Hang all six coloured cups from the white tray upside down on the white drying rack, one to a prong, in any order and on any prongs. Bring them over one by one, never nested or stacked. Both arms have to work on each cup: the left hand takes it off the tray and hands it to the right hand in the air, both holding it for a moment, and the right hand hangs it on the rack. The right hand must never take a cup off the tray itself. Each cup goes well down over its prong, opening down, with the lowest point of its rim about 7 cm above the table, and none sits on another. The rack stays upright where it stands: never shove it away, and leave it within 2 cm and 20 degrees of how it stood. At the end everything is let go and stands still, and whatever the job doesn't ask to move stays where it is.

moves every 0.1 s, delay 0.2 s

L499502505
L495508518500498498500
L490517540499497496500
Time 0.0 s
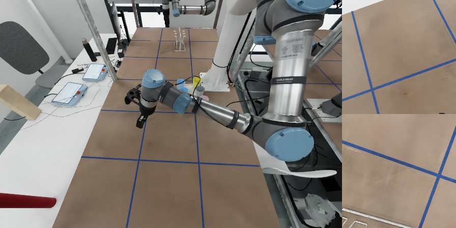C555 R493679695502600498471502596087 L466656348473596504537507593087

L486527567498495494500
L486539596497492492500
L491550625496491490500
L495542604497492492500
L505548623497491491500
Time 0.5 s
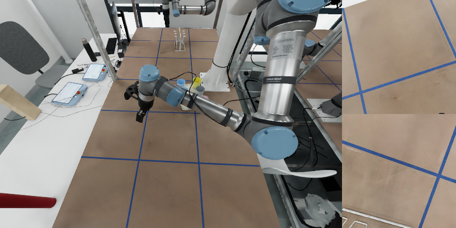C555 R493679695502600498471502596087 L463660359476597502534506594087

L519553642496490491500
L519543617497492493500
L535548639496491493500
L530535604497494495500
L547540626497492495500
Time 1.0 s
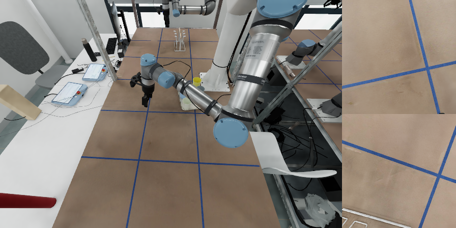C555 R493679695502600498471502596087 L465676400486599496525507597087

L539529596498494496500
L558534619498493496500
L547525591498495497500
L568527612498493496500
L554520585498495497500
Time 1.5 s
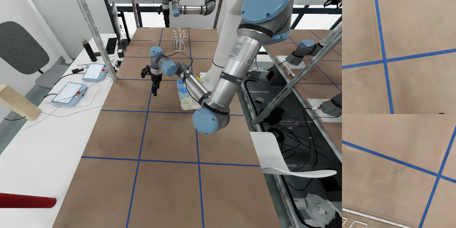C555 R493679695502600498471502596087 L477687434492599493518509598087

L574520603498493497500
L589517611498493496500
L575513590499494497500
L583510592499494497500
L583506584499494498500
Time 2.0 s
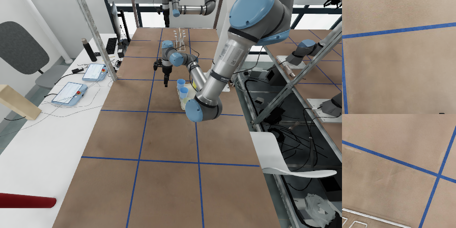C555 R493679695502600498471502596087 L497694465496599490512510599087

L579503576500495498500
L565500560500496498500
L545499540500497499500
L527499523
L514500512
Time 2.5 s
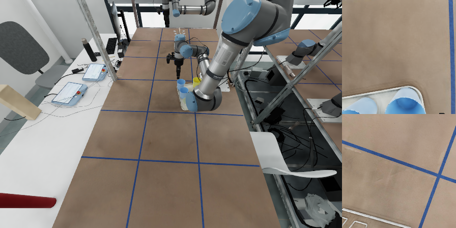C555 R493679695502600498471502596087 L521695489499599490507510599087

L507500506
L503500503
L502500501
hold
hold
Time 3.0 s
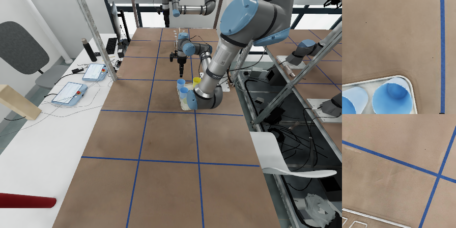C555 R493679695502600498471502596087 L526695493499599490505510599087

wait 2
L502505501500500500460
L504511502500500500460
L505516502500500500460
L505517501
L504520500500500500462
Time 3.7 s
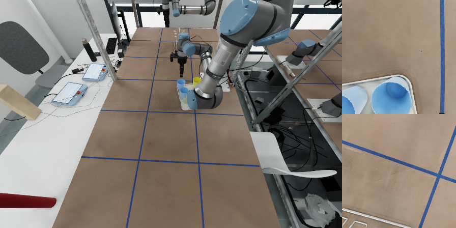C555 R493679695502600498471502596087 L526696493499599490505510599083

L503521500500500500478
L502523500500500500494
L502521500500500500494
L501522500
L501522499
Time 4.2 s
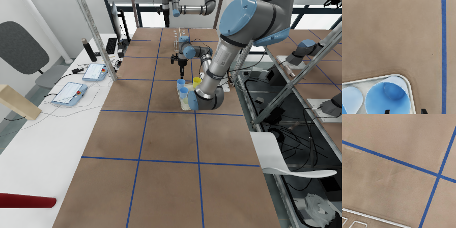C555 R493679695502600498471502596087 L527702494499599490505510599043

L500524499
L500521499
L500520499
L500519499
L500516499
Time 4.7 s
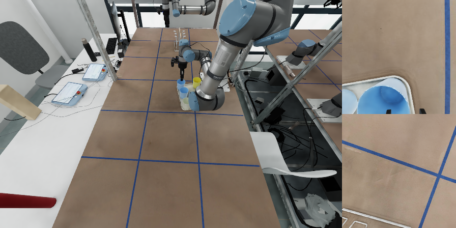C555 R493679695502600498471502596087 L528708494499599490505510599041

L500513499
L500510499500500500460
L500507499500500500460
L500505499500500500460
L499503499
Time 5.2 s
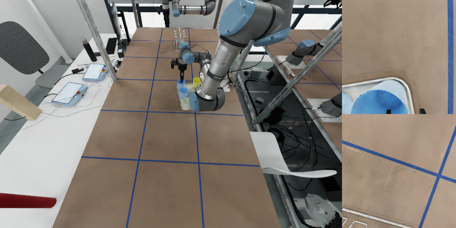C555 R493679695502600498471502596087 L528712494499599490505510599041

L499502499500500500466
L499502499500500500482
hold
hold
R500497495498501500500 L500495499
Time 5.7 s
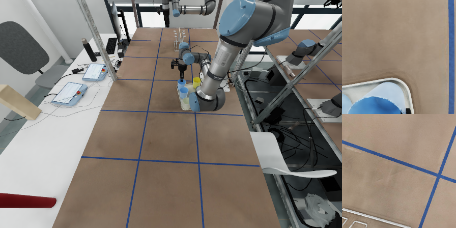C555 R493679695502600498471502596087 L528713494499599490505510599003

R500494489496502499500 L500489499
R499488480493504499500 L500480499
R498483473491505498500 L499471500
R497477464488507498500 L496462503499500497496
R497473458486508497500 L494455506498500495496
R497469450483509496500 L490449510497500488496
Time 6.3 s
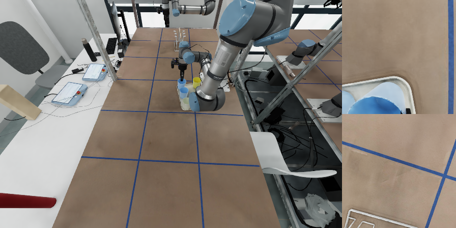C555 R493677691503600493474507596087 L528710493499599489505511599003

R497466445482510496500 L487445514497500483496
R497463441480510496500 L483442518498500479496
R496462439480511495500 L481442520499499477496
R496461438479510495500 L479442522501498476496
R496460438479510495500 L478441524503497475496
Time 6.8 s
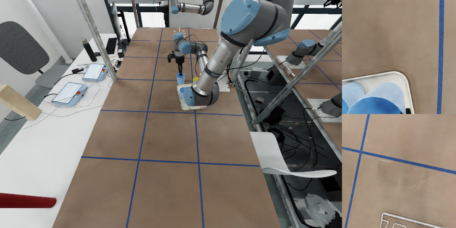C555 R492669678505597478483523596087 L526697496510599487507513599003

R496460438479510494500 L478441524506496475496
R496460438479510494500 L477441525508495475496
R496460438479510494500 L477441526511493476496
R496460438479510493500 L476441526513492477496
R497460438479510493500 L476441527515491478496
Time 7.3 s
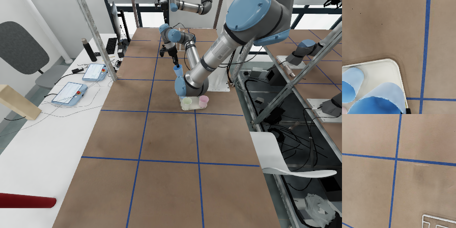C555 R491657658507589455496546589087 L519679503538592490507508599003

R497460437479509493500 L475441527517490479496
R497460437479509492500 L475441527519489481496
R497460437479509492500 L475441527521489482496
R497460437479508491500 L474441527522488484496
R497460437479508491500 L474441527524487485496
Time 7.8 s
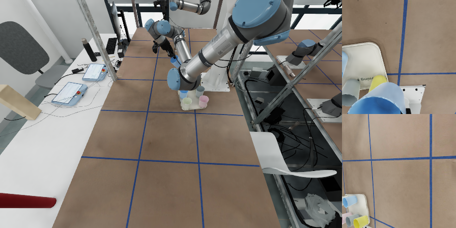C555 R490645639508576435509564576087 L513662511558581508498492600003

R497460438479509491500 L474441527525486487496
R497460438479509491500 L474441527526485488496
R496461438480509491500 L473441527526484490496
R496461438480508490500 L473442526527483491496
R496461438480508490500 L472443525527482493496
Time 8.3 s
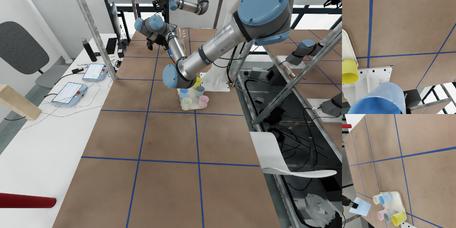C555 R489635622508561421520576561087 L506646518567567532484472594003

R497460438480508489500 L473442525527481494496
R497460438480508488500 L472442525527480496496
R497460438481508488500 L472442525526479498496
R497460438481508487500 L472442525526478500496
R497460439481508487500 L472442524525477501496
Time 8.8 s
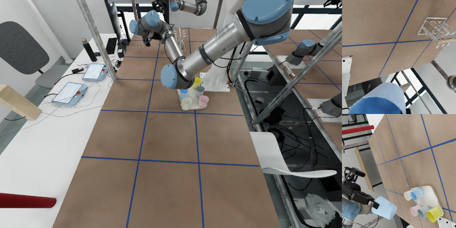C555 R488622602506540409535585540087 L498628527563546562462448576003

R497460439481508487500 L471442524524476502496
R497460439482507487500 L471442523523475503496
R497461439482507487500 L471442523521474505496
R497461439482508486500 L471442523520473506496
R497463443484507487500 L473446521517474507496
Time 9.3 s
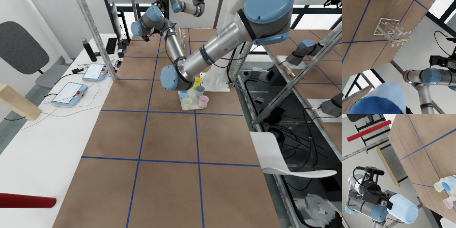C555 R487612585502523403548585521087 L491612535548528583449432553003

R497465446485507487500 L476449521515476507496
R498470454488506489500 L481456518512479506496
R498474461490505491500 L484463515509483506496
R499480470493503494500 L488471512506488504496
R499485477496502496500 L491478509504493503496
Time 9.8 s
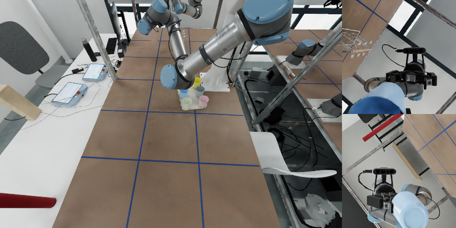C555 R486600567496505400561579502087 L482595542520512597443421522003

R500490485497501498500 L495485506502496502496
R500494491 L498490504
R501496495 L499493502
R501497497 L499495501
R501498498 L500496501
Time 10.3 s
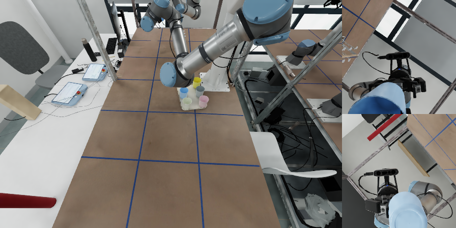C555 R485596561494500400564577497087 L480590544512509599443419514003

R501498499 L500497500
R500499499 L500497500
L500497500
L500497500
L500497500
L500497500
L500498500
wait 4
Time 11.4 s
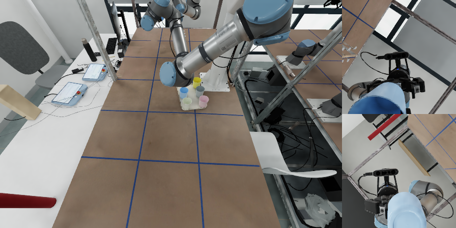C555 R485595560494500400564577496087 L480589544512509599444419514003

R501500494
R501500489
R501500484
R501500482
R501500484
R501500485
R501500486
R500500488
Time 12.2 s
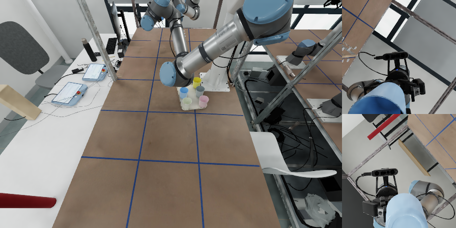C555 R485596556494500400564577496087 L480589544512509599444419514003

R500500490
R500500491
R500500494501500500460
R500500496501500500460
R500500498500500500460
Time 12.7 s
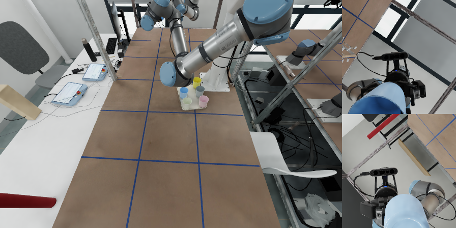C555 R485595552494500400564577496087 L480589544512509599444419514003

hold
R500501500500500500468
R500501500500500500477
R500500500500500500477
R500500500500500500477
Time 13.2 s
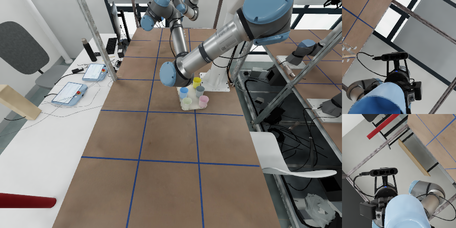C555 R485595551494500400564577496062 L480589544512509599444419514003

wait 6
L500500500500500500538
L500500499500500500538
L500500498500500500538
L500500497500500500538
R500500502 L499500495500500500532
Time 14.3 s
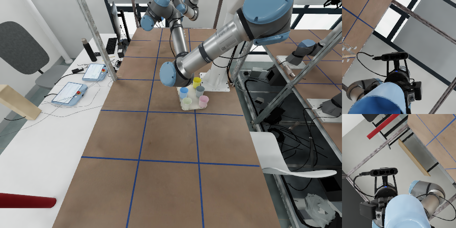C555 R485595551494500400564577496062 L480589544512509599444419514006

R500500504 L500499493500500500516
R500500505 L499499492
R500501506 L499499492
R500500507 L499499492
R500500507 L500499492
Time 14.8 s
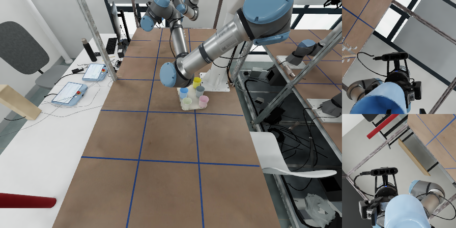C555 R485595552494500400564577496062 L480589543512509599444419514041

R500500506 L500499493
R501500506 L500499494
R501500505 L500500494
R501500505 L500500495
R500499505 L500500495
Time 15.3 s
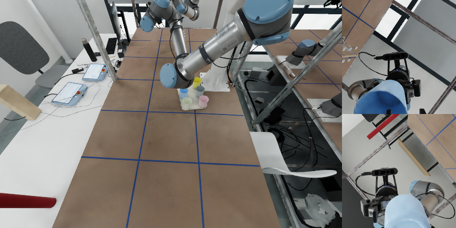C555 R485596553494500400564577496062 L479589541512509599444419514041

R500499505 L500499495
R500499505 L500499495
R500499505 L500499495
R500500505 L499499495
R500500505 L499499495
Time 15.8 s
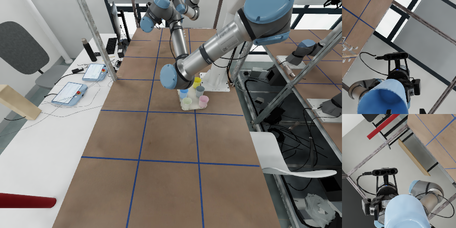C555 R485596554494500400564577496062 L479589540512509599444419514041

R501500505 L499499495
R501500505 L500500495
R501499504 L500500496
R500499503 L500500497
R500499502 L500499497
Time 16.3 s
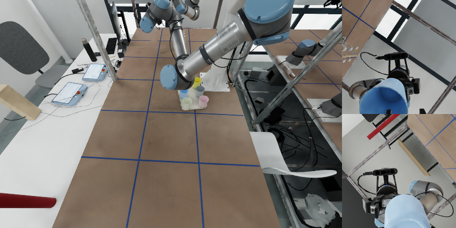C555 R486596555494500400564577496062 L479589539512509599444419514041

R500499502 L500499498
hold
hold
hold
hold
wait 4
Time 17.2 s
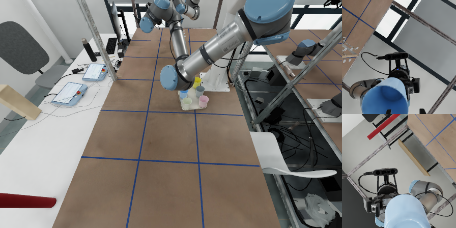C555 R486595556494500400564577496062 L479588538512509599444419514041

R502502501501499499490
R507507504502498499490
R515514510504495499490
R524523518507492498490
R535533527511489498490
R545544537515486497490
R554553547519484497490
R562562557522483496490
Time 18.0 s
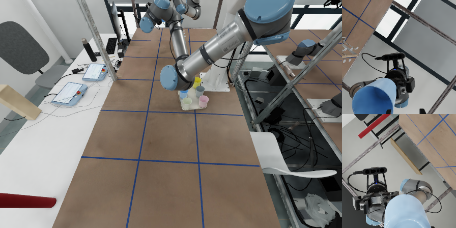C555 R491600560500506400565576504062 L479588538512509599444419514041

R568570568526482497490
R571576579529483497490
R555560564523487498490
R556562571526488499490
R556565580529489500490
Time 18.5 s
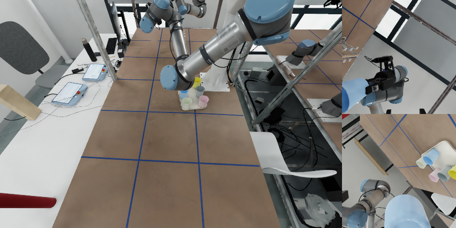C555 R510619577519528406564569533062 L479588538512509599444419514041

R560572594534489502490
R547558577528491502490
R546559586530493503490
R544559594533494504490
R544561606537496506490
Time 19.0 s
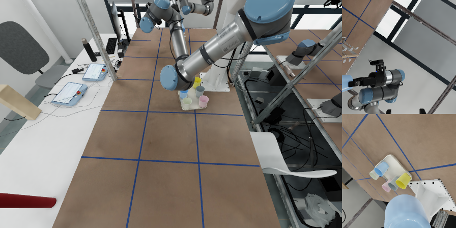C555 R527639601529555421559555560062 L479588538512509599444419514041

R533547585529497506490
R530544590531499508490
R526540593532501510490
R524537601534502512490
R521532605536504513490
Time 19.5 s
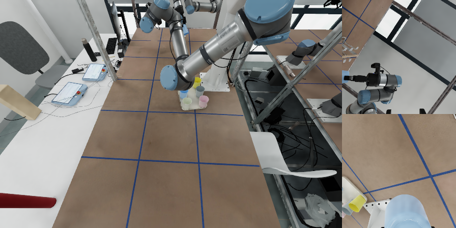C555 R539655629528579445553535577062 L479588538512509599444419514041

R517525603535505514490
R513517597533506515490
R509510587530507515490
R507504576526507515490
R504500564521506513490
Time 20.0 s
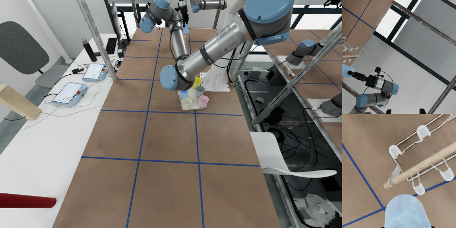C555 R545664659515596476553512584062 L479588538512509599444419514041

R503497550517505511490
R502497536512504508490
R501497522508503505490
R500498512504502503490
R500499506
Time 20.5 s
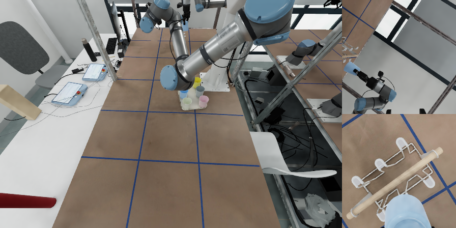C555 R547665678502600497558501582062 L479588538512509599444419514041

R500500503
hold
hold
hold
hold
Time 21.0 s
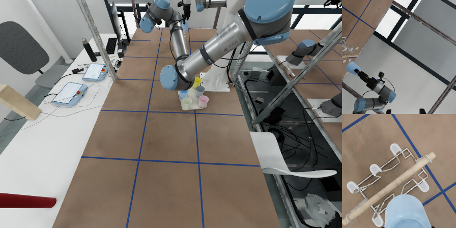C555 R547664680500600500559500581062 L479588538512509599444419514041

L502502500
L509507499500503499500
L519514497498507499500
L533524494497513498500
L548533489495518498500
L561544483493523497500
L573554475491527497500
L583564466489531498500
